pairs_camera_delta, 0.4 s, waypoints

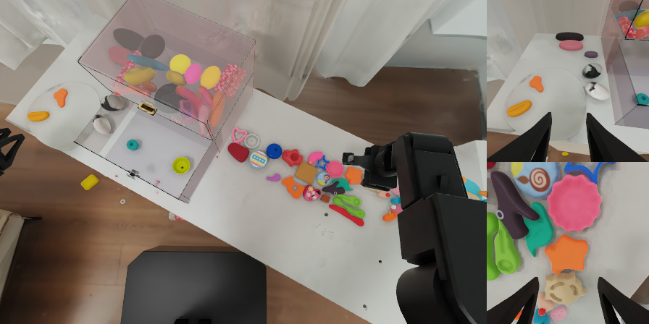R 350 32 652, 0 24 97, 21 -95 24, 62. L -559 -64 549, 32 -68 66, 93 37 -8, 37. Camera 686, 1 -24 -97

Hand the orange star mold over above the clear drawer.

R: position x=-12 y=+8 z=+40 rotation rx=+0.0 ry=-0.2 rz=-0.9 grip=-1 | L: position x=+0 y=+0 z=+0 grip=+1
